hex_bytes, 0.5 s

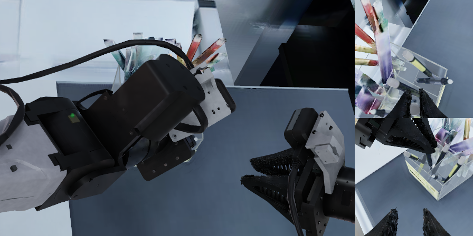R 243 552 272, -73 56 38, 48 2 88, 26. L 150 579 350, 51 61 60, 59 26 -77, 10. Camera 717, 22 83 50, 97 -26 0

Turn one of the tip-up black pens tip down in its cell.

7FD8027FF800800800B897FA8067FC7F47F2803C70
